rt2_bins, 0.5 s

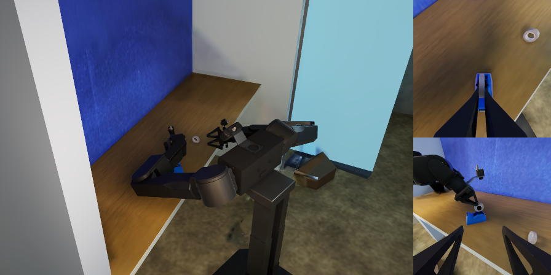R 531 -230 151, 69 71 -14, 72 -70 1, 71. L 638 -76 101, 51 -28 -81, -49 -87 0, 10. Base. Camera -515 925 1230, 56 -61 -56, -74 -68 0

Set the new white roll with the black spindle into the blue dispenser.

0 128 128 128 128 128 128 71 124 125 125 128 129 128 255 128 128 128
